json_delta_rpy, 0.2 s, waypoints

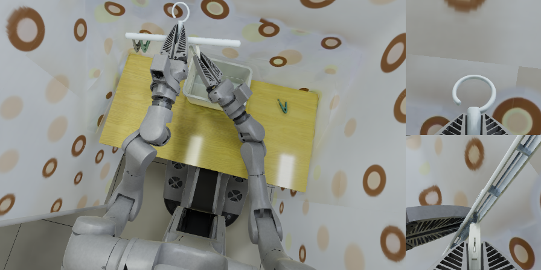R 593 112 400, 53 72 45, 84 -39 -38, 14. L 635 180 467, 100 3 1, 3 -99 11, 14. Camera 177 7 1087, 22 5 -97, 21 -98 0

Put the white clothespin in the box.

{"right": {"position": {"x": -0.2, "y": -0.3, "z": 0.2}, "rotation": {"roll": -0.1, "pitch": 0.0, "yaw": -0.1}, "grip": 0.08}, "left": {"position": {"x": 0.0, "y": -0.1, "z": 0.2}, "rotation": {"roll": 0.0, "pitch": 0.1, "yaw": 0.0}, "grip": 0.00}}
